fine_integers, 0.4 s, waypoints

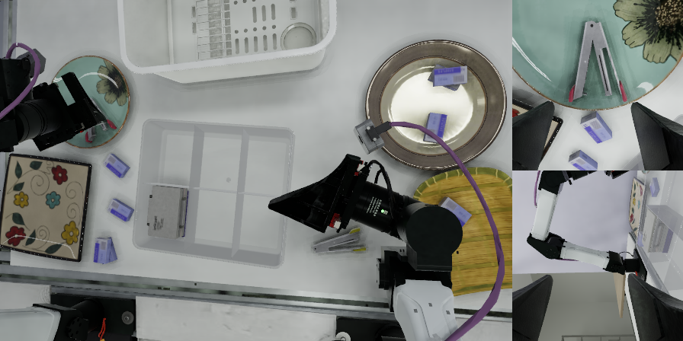R 268 -133 190, 36 93 0, -2 1 -100, 79. L 396 289 69, 31 17 -94, 37 -93 -4, 79. Camera 298 -197 707, 2 20 -98, 1 -98 -20
26790,-13342,18958,-15478,3055,-2804,7871,39647,28903,6913,-29392,-5496,-5096,7920

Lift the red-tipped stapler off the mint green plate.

26773,-13334,18949,-15480,3038,-2800,7902,41744,29794,7394,-29625,-5787,-5536,7966
